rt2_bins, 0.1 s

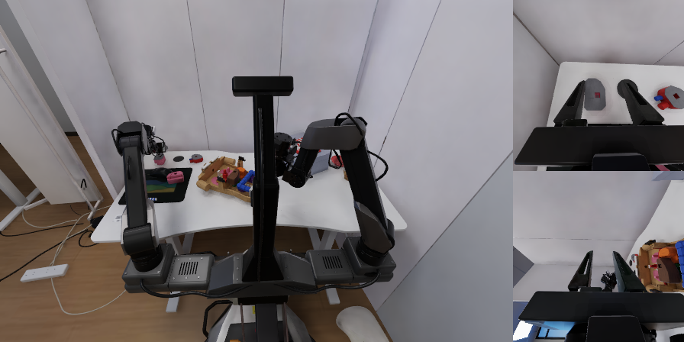R 342 -16 283, 98 19 0, 0 0 -100, 34. L 612 500 85, 85 4 -53, 6 -100 2, 61. Camera -367 25 673, 79 -2 -61, -3 -100 0

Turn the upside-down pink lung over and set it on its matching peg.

0 128 128 128 128 128 128 159 128 131 124 128 128 128 84
